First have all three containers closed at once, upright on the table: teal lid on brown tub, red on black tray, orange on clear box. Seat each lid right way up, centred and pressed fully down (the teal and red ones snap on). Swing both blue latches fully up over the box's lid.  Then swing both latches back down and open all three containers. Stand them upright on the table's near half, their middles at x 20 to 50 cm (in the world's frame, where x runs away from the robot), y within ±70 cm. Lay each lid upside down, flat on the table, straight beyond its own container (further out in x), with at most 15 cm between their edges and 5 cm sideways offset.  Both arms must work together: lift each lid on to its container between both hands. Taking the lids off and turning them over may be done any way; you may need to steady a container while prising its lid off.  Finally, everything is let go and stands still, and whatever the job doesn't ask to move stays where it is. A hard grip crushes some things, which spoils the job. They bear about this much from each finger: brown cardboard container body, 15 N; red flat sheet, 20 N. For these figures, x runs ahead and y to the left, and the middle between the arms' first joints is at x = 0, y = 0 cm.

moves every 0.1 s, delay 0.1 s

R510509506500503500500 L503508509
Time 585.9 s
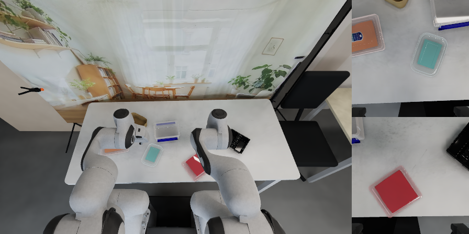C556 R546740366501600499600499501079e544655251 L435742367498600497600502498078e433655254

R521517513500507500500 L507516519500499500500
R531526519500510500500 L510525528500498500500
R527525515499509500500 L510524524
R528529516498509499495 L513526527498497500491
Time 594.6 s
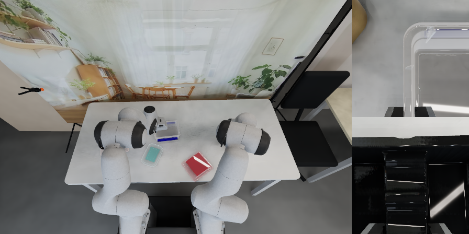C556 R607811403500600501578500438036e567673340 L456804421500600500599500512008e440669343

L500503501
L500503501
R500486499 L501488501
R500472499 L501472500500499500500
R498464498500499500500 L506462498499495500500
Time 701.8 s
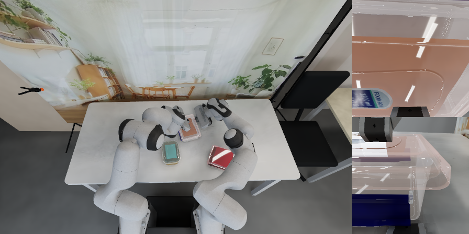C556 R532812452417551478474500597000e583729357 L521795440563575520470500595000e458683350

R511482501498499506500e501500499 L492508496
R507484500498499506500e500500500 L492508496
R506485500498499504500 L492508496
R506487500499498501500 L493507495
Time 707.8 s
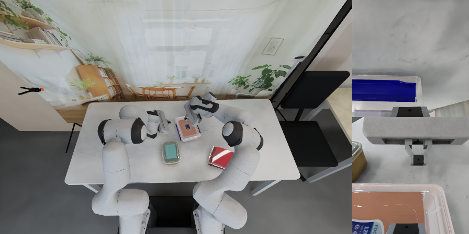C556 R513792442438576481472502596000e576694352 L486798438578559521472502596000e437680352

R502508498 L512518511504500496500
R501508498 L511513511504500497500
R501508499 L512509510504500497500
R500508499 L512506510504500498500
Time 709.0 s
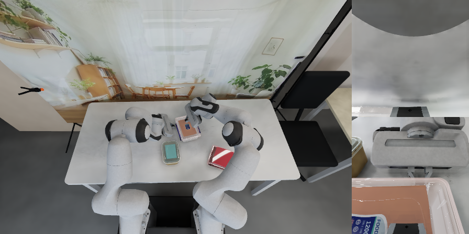C556 R514795440438576481473503596000e576694352 L493813440580556520474504597000e439692360

R498509502 L502495505504499499500
R498509502 L501494505504498499500
R498509502 L501494505504498499500
R498509502 L501494504504499499500
R498509502 L501494504504499500500
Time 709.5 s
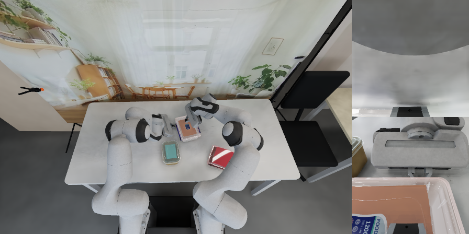C556 R514795440438576481473503596000e576695352 L493813440580556520474503596000e439693360

R498509501 L501494504504499500500
R498509501 L501494504504499500500
R498509500 L501494504504499500500
R498509500 L501494504504499500500
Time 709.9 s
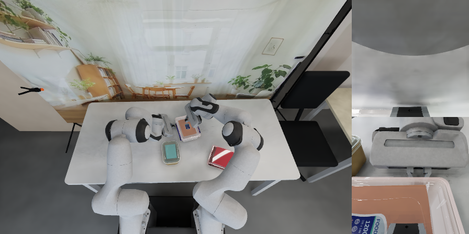C556 R514795441438576482473502596000e576695352 L493813440580556520474503596000e440693360

R498509500 L502494503503499499500
R498509500 L501495502
R498509500 L500496501
R498509500 L499497501
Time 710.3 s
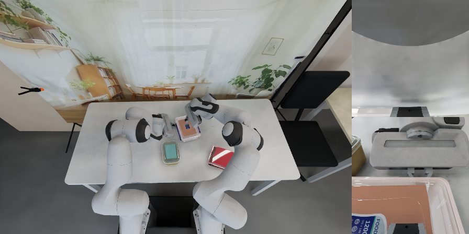C556 R514795441438576482473501596000e576695352 L494813441580555522473501596000e440692360

R498509500 L499497501
R498509500 L499497500
R498509500 L499497500
R498509500 L499497500
R498509500 L499497500
R498509500 L499497500
R498509500 L499497500
R498509500 L499498499
R498509500 L499498499
R498509500 L499498499
R498509500 L499498499
R498509500 L499498499
R498509500 L499498499
R498509500 L499498499
R498509500 L500498499
R498509500 L500498498
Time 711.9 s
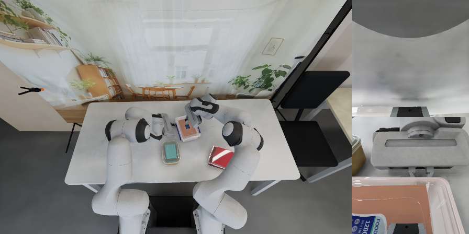C556 R514795441438576482473501596000e576695352 L494812441580555523473500596000e439692360

R498509500 L500499498
R498509500 L500499498
R498509500 L500499498
R498509500 L500499498
R498509500 L500500499500501500500
R498509500 L500502501500503500500
R498509500 L501502501
R498509500 L502503501
R498509500 L504503502
R498509500 L506503502
R498509500 L508503503
R498509500 L510503504
R498509500 L510504504
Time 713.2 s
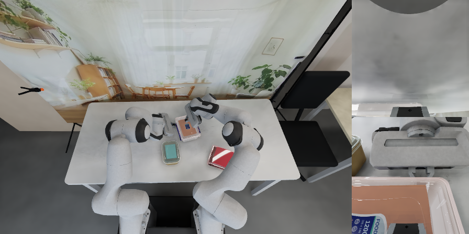C556 R514795441438576482473501596000e576695352 L495812442581554523473500596000e439692360

R498509500 L511505504
R498509500 L511506505
R498509500 L512506505
R498509500 L513506506
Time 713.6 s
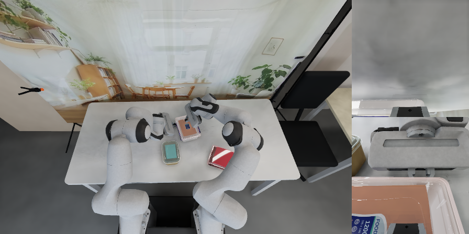C556 R514795441438576482473501596000e576695352 L496811442581554523474499596000e440692360

R498509500 L515506506
R498509499 L515506506
R498509499 L514507505
R498509498 L514507505
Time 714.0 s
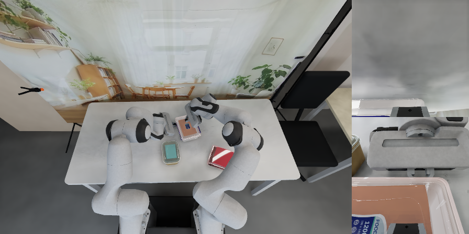C556 R514795441438576482474501597000e576695352 L497811442581554523474499596000e440692360

R498509498 L513507505
R498509498 L513507505
R498509498 L513507504
R498509498 L512507504
R497509497 L511508504
R497509497 L510508503
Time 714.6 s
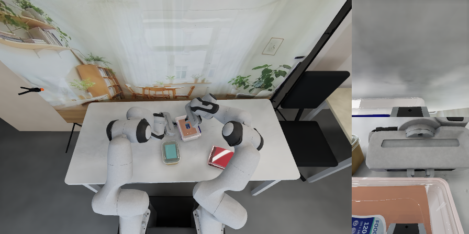C556 R515795442438576483474500597000e576695352 L498810443581554523474498597000e441693360

R497509497 L509508502
R497509497 L509508502
R497509497 L502504504
R497509497 L495499505497500501500
R497509497 L489499503
R497509497 L484499502
R497509497 L482500499
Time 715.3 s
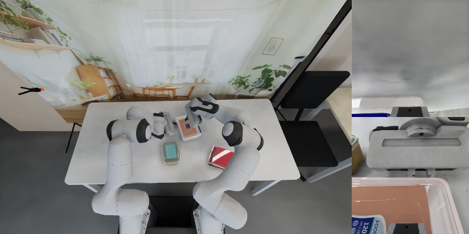C556 R515795442438576483474500597000e576695352 L497810443581554523474498597000e441693360

R497509497 L483502498
R497509497 L486504496
R497509497 L491504495
R497509497 L494505495
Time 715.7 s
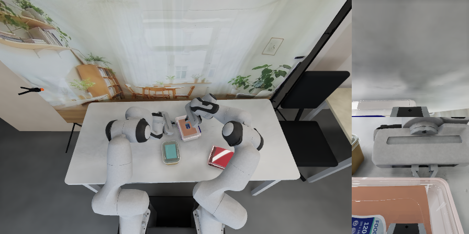C556 R515795442438576483474500597000e576695352 L494811444580555524473498596000e440693360

R497509497 L497505496
R497509497 L498506497
R497509497 L499506497
R497509497 L501506497
R497509497 L502506498
R497509497 L503506499
R497509497 L502506499
R497509497 L501505500
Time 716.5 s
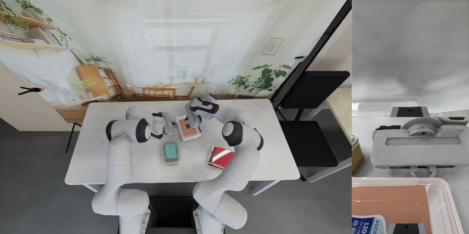C556 R515795442438576483474500597000e576695352 L495811444580555523473498596000e440693360

R497509497 L499505500
R497509497 L499505501
R497509497 L499505501
R497509497 L498505501
R497509497 L498505501
R497509497 L498505501
R497509497 L498505501
R497509497 L498505501
R497509497 L499505501
R497509497 L499504501
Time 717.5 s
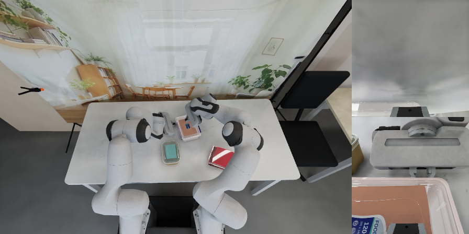C556 R515795442438576483474500597000e576695352 L495812443580555522474499596000e440693360

R497509497 L499502501
R497509497
R497509497
R497509497
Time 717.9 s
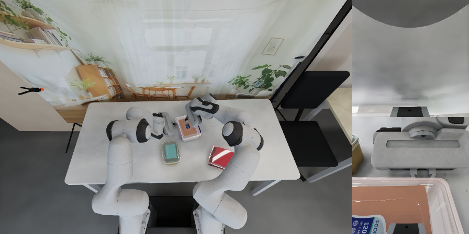C556 R515795442438576483474500597000e576695352 L495812444580555522474500597000e440694361

R497509497
R497509497
R497509497
R497509497
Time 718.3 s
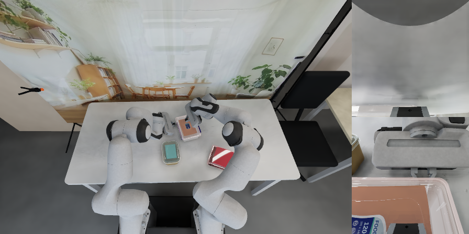C556 R515795442438576483474500597000e576695352 L495812444581555521474500597000e440694361

R497509497
R497509497
R497509497
R497509497
R497509497 L500502500
R497509497 L501503500
R497509497 L501503500
R497509497 L502503501
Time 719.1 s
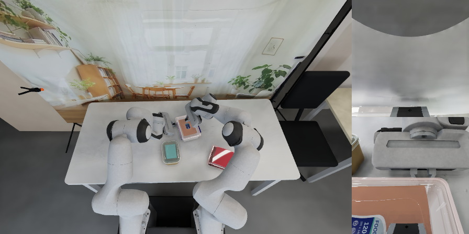C556 R515795442438576483474500597000e576695352 L495813444581555521474501597000e440694361

R497509497 L502502501
R497509497
R497509497
R497509497
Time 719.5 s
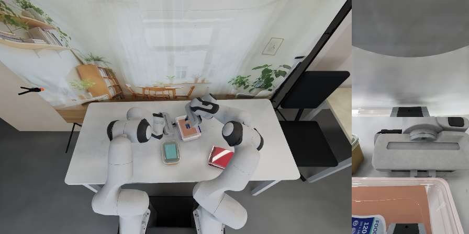C556 R515795442438576483474500597000e576695352 L496813444581555521474501597000e441695361

R497509497
R497509497
R497509497
R497509497
R497509497 L501500500
R497509497 L503500501
R497509497 L505500501
R497509497 L506500502
R497509497 L506500502
R497509497 L506500503
R497509497 L506500503
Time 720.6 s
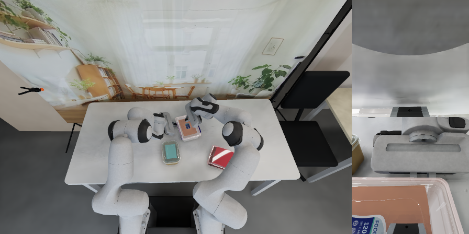C556 R515795442438576483474500597000e576695352 L497813444581555520475500597000e441695361

R497509497 L506500503
R497509497 L506501503
R497509497 L506501503
R497509497 L505500503
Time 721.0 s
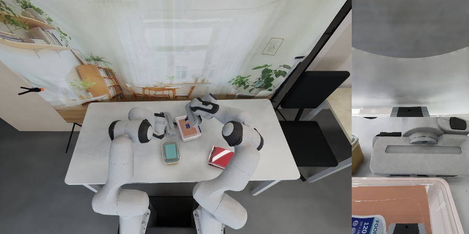C556 R515795442438576483474500597000e576695352 L499813444581555520476500597000e442696361

R497509497 L504499503
R497509497 L504499503
R497509497 L504499503
R497509497 L504499503
R497509497 L504499503
R497509497 L504499503
R497509497 L504499503
R497509497 L505495503501499498500
R497509497 L506490502501499496500
R497509497 L506487502502499494500
R497509497 L505484502503499492500
R497509497 L504483501503499490500
R497509497 L502481501504499489500
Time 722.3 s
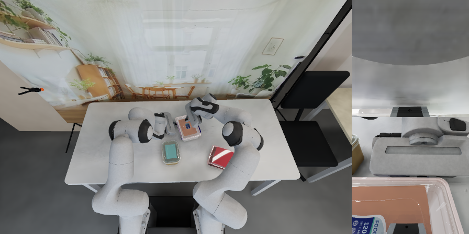C556 R515795442438576483474500597000e576695352 L499813444582554521475501597000e442696361

R497509496 L499480500504500491500
R497509496 L497480499504500493500
R497509496 L494480499504500494500
R497509496 L493480497503500495500
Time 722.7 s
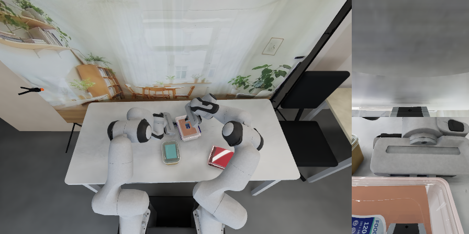C556 R515795442438576483474500597000e576695352 L498813444584550521475502597000e440696362

R497509496 L491479497503500495500
R498509496 L490479496503500496500
R498509496 L489477495504500496500
R498509495 L489477494504500497500
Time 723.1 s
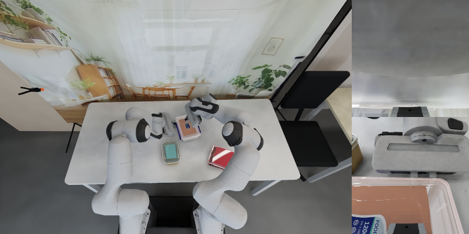C556 R514795442438576484474500597000e576695352 L496813445585549521474502597000e439696362

R498509495 L491478493503500497500
R498509495 L491480492503500498500
R498509495 L491481492502501499500
R498509495 L491482492
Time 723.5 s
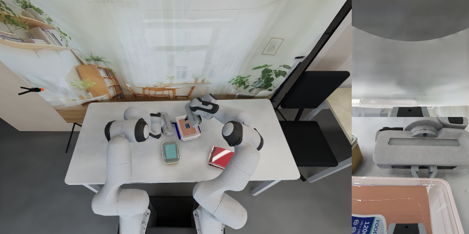C556 R514795442438576484474500597000e576695352 L494811444584549522474502596000e437695361

R498509495 L493483492
R498509495 L494485492
R498509495 L496486492
R498509495 L496486493
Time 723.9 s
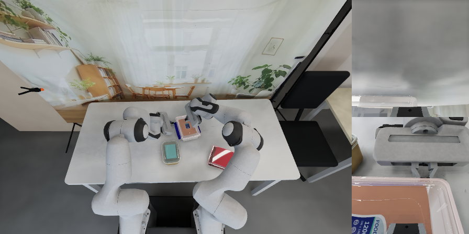C556 R514795442438576484474500597000e576695352 L493810444584549523473502596000e437694361

R498509495 L496487493
R498509495 L496487493
R498509495 L497487493
R498509495 L497487493
R498509495 L496487493
R498509495 L496487493
R498509495 L497487493
R498509495 L497487493
R498509495 L497487493
R498509495 L496487493
R498509495 L497487493
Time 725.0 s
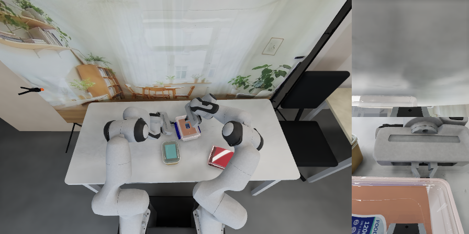C556 R514795442438576484474500597000e576695352 L493810444584549523473502596000e437694361

R498509495 L497488493
R498509495 L498489493
R498509495 L499491493
R498509495 L500491493
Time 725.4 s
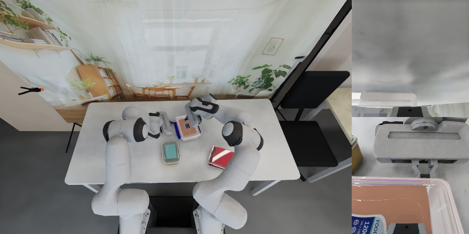C556 R514795442438576484474500597000e576695352 L492809444584549523473502596000e437693360

R498509495 L500492493
R498509495 L500492493
R498509495 L500492493
R498509495 L500492493
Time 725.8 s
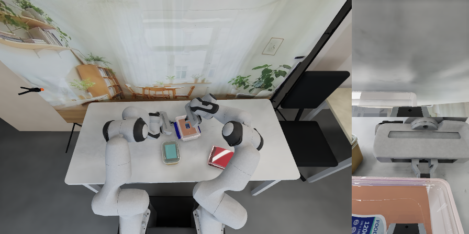C556 R514795442438576484474500597000e576695352 L492808444584549523473501596000e436692360

R498509495 L500493494
R498509495 L501496494
R498509495 L502499495
R498509495 L502501496
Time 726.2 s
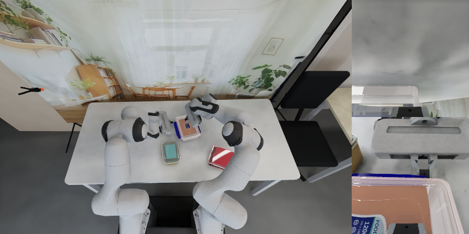C556 R514795442438576484474500597000e576695352 L492806443585548522474500597000e436691359

R498509495 L502502497
R498509495 L502503498
R498509495 L502503498
R498509495 L501502499
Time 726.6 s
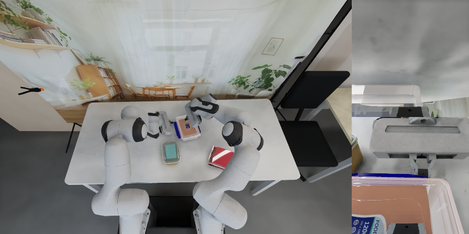C556 R514795442438576484474500597000e576695352 L492806443585548522475500597000e436690359

R498509495 L501502500
R498509495 L501502500
R498509495
R498509495 L497505500500501502500
R498509495 L493508499499502504500
R498509495 L494513499499502506500
R498509495 L495517501498501507500
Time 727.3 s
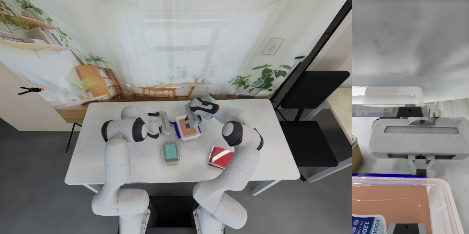C556 R514795442438576484474500597000e576695352 L492807442585548521476500597000e436690359

R498509495 L500516505498499508500
R498509495 L506516507498499508500
R498509495 L510514509498498507500
R498509495 L511513511497498506500
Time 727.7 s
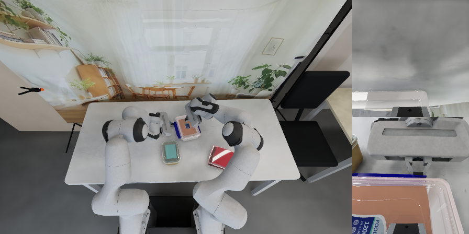C556 R514795442438576484474500597000e576695352 L493808440584551519478499598000e437690359

R498509495 L506508513498497504500
R498509495 L502505514498497504500
R498509495 L497502512498497504500
R498509495 L494499510498497504500
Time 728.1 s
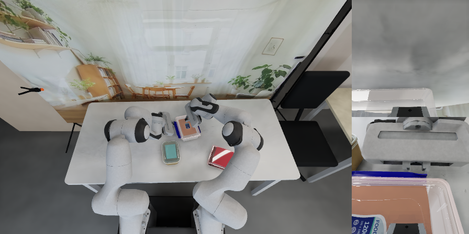C556 R514795442438576484474500597000e576695352 L497807441583552518479499598000e439690359

R498509495 L493496508498497504500
R498509495 L492492508498497504500
R498509495 L491490503496497509500
R498509495 L490488498494497515500
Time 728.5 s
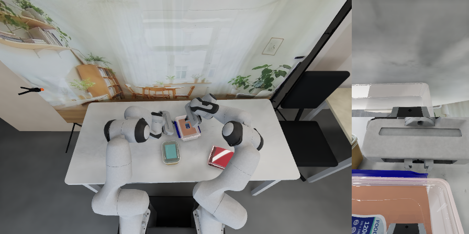C556 R514795442438576484474500597000e576695352 L496805441583552519479499598000e440689358

R498509495 L493485487494497520500
R498509495 L498481479494497523500
R500502498499501500500 L503474478493497525500
R501495501499503500500 L505469480493496527500
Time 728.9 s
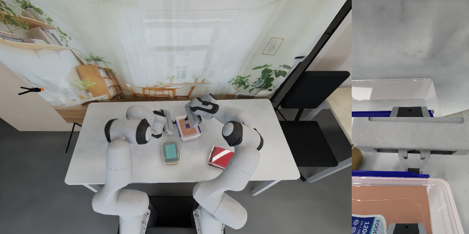C556 R514795442438576484474500597000e576695352 L496801438574565515480500598000e444682353

R507487501500503498500 L497470482493496529520
R511479501500503496500 L491473483494495529520
R527478500502503491520 L485482486495495525531
R540478499503502486520 L482490489496494520518
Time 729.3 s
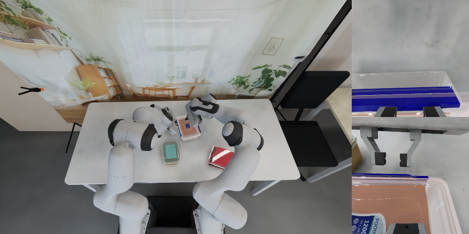C556 R516794443438577485475499597003e577694352 L498793431554584509481501598026e452673344

R551481497503502482515 L482496492497494517510
R540485494502502486500 L485500497499495512500
R540489492502501485524 L489501499500495512512
R540494491502501483524 L491502500500495512512
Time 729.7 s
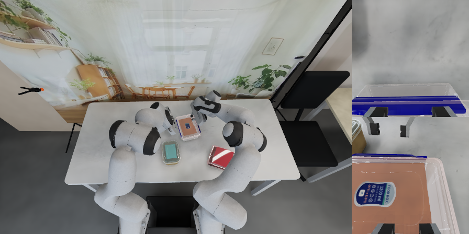C556 R527791444448584488476499597026e576688349 L494792427541591506480502598041e455670339

R542496491503501482514 L492502501500496512505
R534495492502502485500 L494500503501496510500
R527497491503502484505 L495502503501496510500
R522500490503502484505 L496504503501496510500
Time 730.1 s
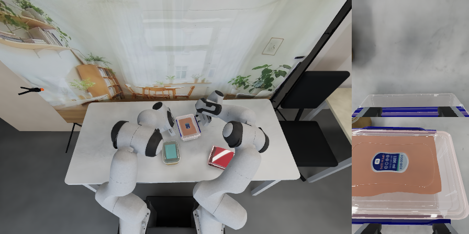C556 R538793442459591490476499597046e575685346 L493793425532595504480503598049e458669338

R518501490503502483500 L496505503501496510500
R515500490503502485500 L497505504501496509500
R511499491502502488500 L498506506501496508500
R509498492502502490500 L498507507502496506500
